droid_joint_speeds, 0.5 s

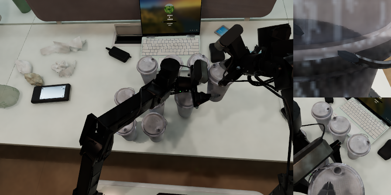R joints 13 99 123 -71 -25 -25, 397 -146 349, 49 53 -69, 72 -69 -1, 0. L joints -36 124 98 11 51 12, 398 -146 215, 3 -99 -16, -100 -4 2, 68. Camera -14 -17 930, 45 14 -88, 8 -99 -11

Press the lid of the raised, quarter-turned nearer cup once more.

[-0.03, -0.01, -0.08, 0.08, -0.01, 0.02, 1.00, 0.07, 0.24, 0.41, -0.28, 0.29, 0.13, 0.43]
